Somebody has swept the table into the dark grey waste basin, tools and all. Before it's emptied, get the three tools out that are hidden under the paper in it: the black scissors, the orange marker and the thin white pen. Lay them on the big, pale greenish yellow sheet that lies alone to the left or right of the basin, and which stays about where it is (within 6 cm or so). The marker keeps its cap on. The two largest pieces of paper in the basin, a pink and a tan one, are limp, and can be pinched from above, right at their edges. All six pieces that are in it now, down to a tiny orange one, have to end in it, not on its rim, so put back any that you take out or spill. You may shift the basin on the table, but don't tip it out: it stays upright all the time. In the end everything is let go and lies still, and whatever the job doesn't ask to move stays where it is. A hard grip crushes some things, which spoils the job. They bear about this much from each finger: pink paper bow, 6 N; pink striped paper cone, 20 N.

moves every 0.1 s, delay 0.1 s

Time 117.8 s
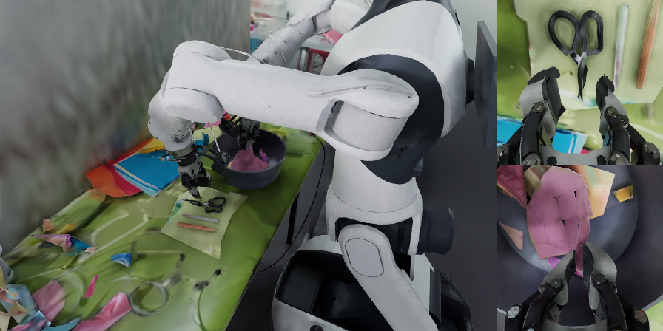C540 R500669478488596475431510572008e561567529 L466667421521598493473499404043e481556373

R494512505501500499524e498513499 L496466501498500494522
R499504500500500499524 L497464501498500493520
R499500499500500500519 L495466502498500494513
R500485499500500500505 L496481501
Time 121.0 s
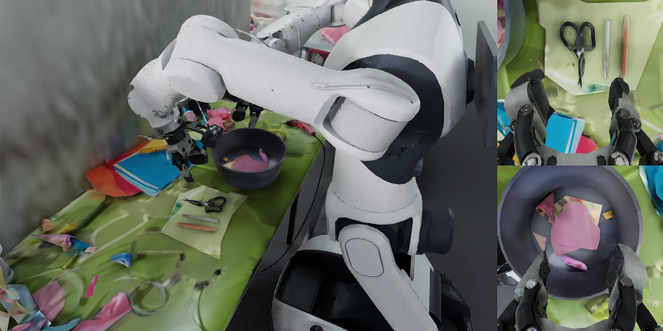C540 R498643475471587460430509571069e578563538 L465650422533594489473499404068e483548377

hold
hold
hold
hold
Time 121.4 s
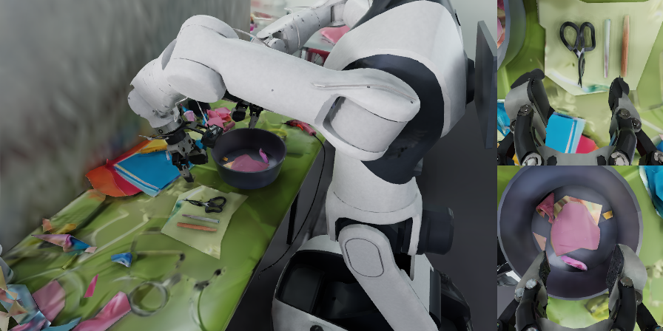C540 R498643475471587460430509571069e578563538 L465650422533594489473499404068e483548377

done
